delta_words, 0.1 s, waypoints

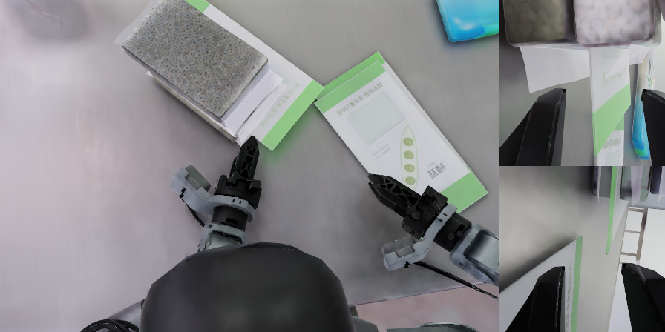R 182 629 107, -72 33 61, -24 -94 22, 23. L -1 638 160, 22 26 94, 27 -94 20, 32. Camera 687, 0 98 20, 100 0 0

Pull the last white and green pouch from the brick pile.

R left 20 down 4 away 11 ccw 2 open 1 L right 1 down 8 away 4 tipaway 1 tipright 1 close 1
